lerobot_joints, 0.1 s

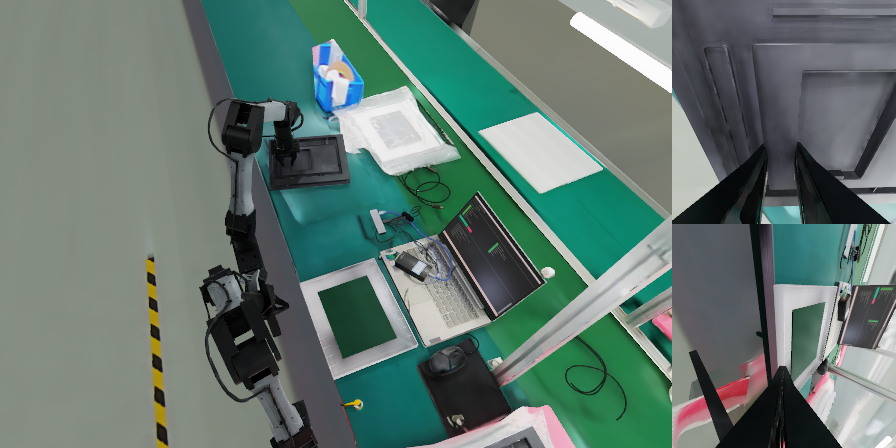R joints 100 115 77 -64 46 14, 62 32 77, 74 0 -68, 68 1 74, 0. L joints 52 115 83 -58 0 -24, 230 603 41, -1 1 -100, 97 -24 -1, 30. Camera 48 -444 1075, 20 56 -81, 94 -34 -1
{"right_j1.pos": 100.0, "right_j2.pos": 115.0, "right_j3.pos": 77.3, "right_j4.pos": -63.6, "right_j5.pos": 46.4, "right_j6.pos": 14.4, "right_grip.pos": 0, "left_j1.pos": 51.7, "left_j2.pos": 115.4, "left_j3.pos": 83.2, "left_j4.pos": -57.6, "left_j5.pos": -0.4, "left_j6.pos": -24.4, "left_grip.pos": 30}

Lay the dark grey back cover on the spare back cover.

{"right_j1.pos": 100.0, "right_j2.pos": 115.0, "right_j3.pos": 77.3, "right_j4.pos": -63.6, "right_j5.pos": 46.4, "right_j6.pos": 14.4, "right_grip.pos": 0, "left_j1.pos": 51.7, "left_j2.pos": 115.3, "left_j3.pos": 82.2, "left_j4.pos": -57.5, "left_j5.pos": -0.5, "left_j6.pos": -24.5, "left_grip.pos": 0}
